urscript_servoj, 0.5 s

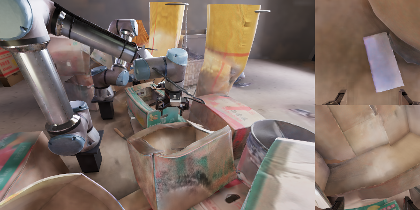R joints -81 -88 -120 -61 101 -75, 448 -260 361, 1 20 -98, -100 9 1, 88. L joints -17 -135 -140 12 89 168, 249 592 32, 5 11 -99, 100 -9 4, 78. Camera 328 -871 803, 7 85 -53, 100 -9 0
servoj([-1.4076, -1.5273, -2.0889, -1.0582, 1.7590, -1.3061]) # right
rq_move(0) # right
servoj([-0.3039, -2.3502, -2.4385, 0.2050, 1.5521, 2.9395]) # left
rq_move(27) # left

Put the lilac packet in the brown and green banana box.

servoj([-0.3937, -2.4496, -2.3888, 0.3893, 1.6509, 2.8470]) # left
rq_move(28) # left
